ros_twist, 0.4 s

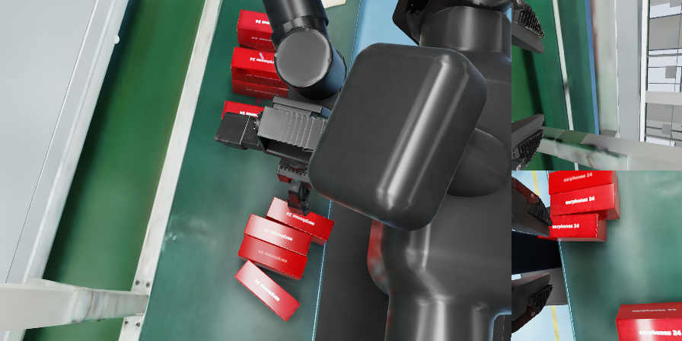R 126 -55 118, -20 3 -98, -16 -99 0, 53. L 374 339 279, 93 -24 -27, -25 -97 2, 82. Camera 183 174 994, 5 -26 -96, -98 -19 0

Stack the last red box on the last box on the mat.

right_twist: {linear: {x: -0.064, y: 0.082, z: -0.022}, angular: {x: 0.01, y: 0.09, z: -0.05}}
right_gripper: {position: 0.054}
left_twist: {linear: {x: 0.000, y: 0.000, z: 0.000}, angular: {x: 0.00, y: 0.00, z: 0.00}}
left_gripper: {position: 0.082}
